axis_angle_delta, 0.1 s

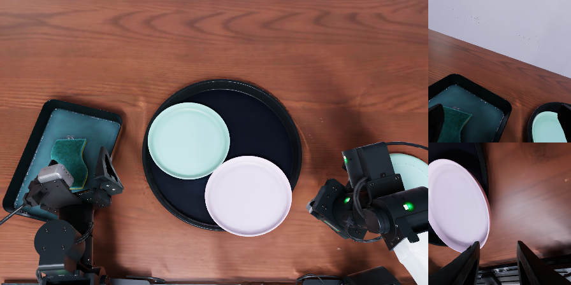R 159 -172 129, 16 27 -95, -50 -81 -31, 34. L 236 277 177, 98 13 -14, 17 -95 28, 98. Camera 24 38 890, 33 -1 -94, 1 -100 2

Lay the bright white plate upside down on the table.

right position: -0.1 2.3 -1.1; rotation: 0.98 0.16 -0.07 6.6; gripper: 3.3
left position: 0.0 0.0 0.0
